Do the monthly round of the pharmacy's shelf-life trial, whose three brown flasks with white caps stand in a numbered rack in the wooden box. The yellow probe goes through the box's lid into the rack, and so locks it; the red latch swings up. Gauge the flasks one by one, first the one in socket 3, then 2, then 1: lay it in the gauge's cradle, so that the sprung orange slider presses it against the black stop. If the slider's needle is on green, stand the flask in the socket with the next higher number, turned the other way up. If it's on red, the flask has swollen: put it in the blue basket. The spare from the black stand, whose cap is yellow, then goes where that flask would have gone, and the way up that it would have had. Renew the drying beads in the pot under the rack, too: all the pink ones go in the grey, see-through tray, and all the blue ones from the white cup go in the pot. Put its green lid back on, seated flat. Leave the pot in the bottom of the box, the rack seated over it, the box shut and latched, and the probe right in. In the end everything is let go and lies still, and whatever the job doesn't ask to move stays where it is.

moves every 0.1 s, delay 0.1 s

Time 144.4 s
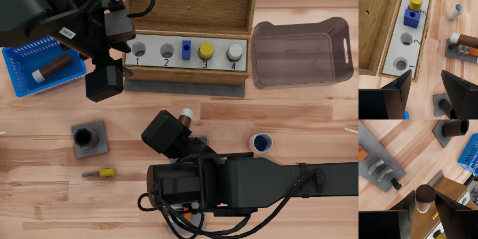C584 R499682266459586529442451565026 L479677296549586485514476404043

R491458536471518525490
R496464528478513520490
R499477517487507512490
R500490506495503505490
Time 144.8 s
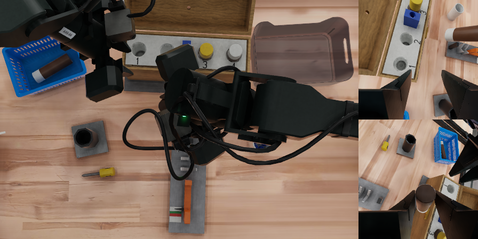C584 R496668277441579513472464589026 L479677296549586485514476404043

R500498500
R500500499
hold
hold
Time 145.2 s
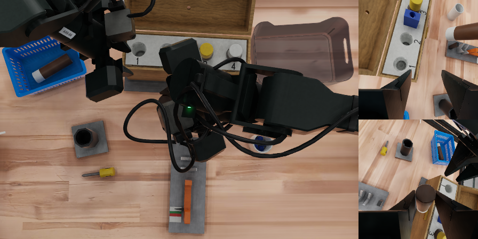C584 R496668277440579513472464589026 L479677296549586485514476404043

hold
R498500508496502502490
R494502528487509509490
R493504551478516517490
R497504564473518520490
R504501561476515519490
